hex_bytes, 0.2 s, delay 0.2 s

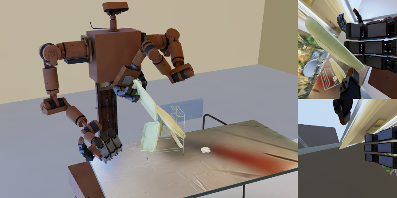R -289 724 1430, -53 -82 -21, -85 51 13, 79, tips -131 -41 140, -181 -132 130, -159 -163 128, -134 -188 115. L -53 648 1809, 61 37 -70, -78 41 -47, 0, tips -139 71 116, -116 87 110, -69 87 97, -46 109 83. Camera 939, 0 34 94, 100 0 0

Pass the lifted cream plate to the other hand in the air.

81F6D27DAA639178865E18008008007F47F68027F47F67FF7F57F67FF8678D28846EC8D36E7FFF800800800800800800800800800800800800
